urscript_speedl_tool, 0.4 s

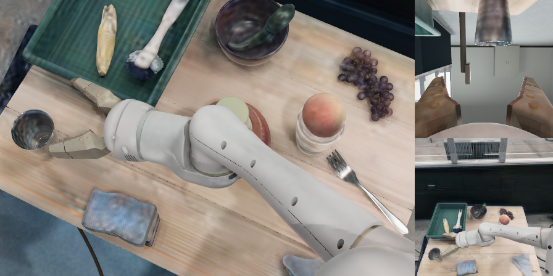R -238 932 350, -93 24 28, -28 0 -96, 110. Camera 1101, 0 95 32, 100 0 0

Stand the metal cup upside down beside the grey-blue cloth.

speedl(in_tool([-0.003, 0.022, 0.040, -0.14, 0.06, -0.04]), a=5)
rq_move(72)
